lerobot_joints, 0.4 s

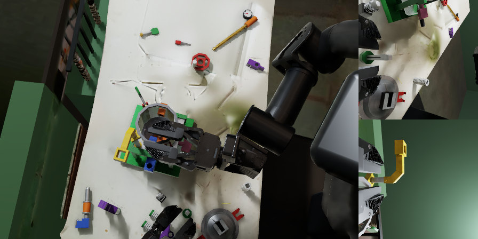R joints 163 -153 -110 -120 -20 7 -75, 425 -3 230, 100 -1 0, -1 -100 -1, 23. L joints -57 53 -97 -71 38 -36 -68, 305 146 52, -40 -77 -51, -89 46 0, 28. Camera 304 198 1105, 8 -29 -96, -97 -26 0
{"right_j1.pos": 162.6, "right_j2.pos": -153.5, "right_j3.pos": -110.0, "right_j4.pos": -120.0, "right_j5.pos": -20.4, "right_j6.pos": 7.4, "right_j7.pos": -74.7, "right_grip.pos": 27, "left_j1.pos": -56.8, "left_j2.pos": 52.6, "left_j3.pos": -96.6, "left_j4.pos": -71.3, "left_j5.pos": 37.9, "left_j6.pos": -35.6, "left_j7.pos": -68.0, "left_grip.pos": 34}

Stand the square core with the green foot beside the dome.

{"right_j1.pos": 162.6, "right_j2.pos": -153.5, "right_j3.pos": -110.0, "right_j4.pos": -120.0, "right_j5.pos": -20.4, "right_j6.pos": 7.4, "right_j7.pos": -74.7, "right_grip.pos": 28, "left_j1.pos": -56.5, "left_j2.pos": 52.0, "left_j3.pos": -96.8, "left_j4.pos": -71.7, "left_j5.pos": 37.3, "left_j6.pos": -35.2, "left_j7.pos": -67.0, "left_grip.pos": 35}
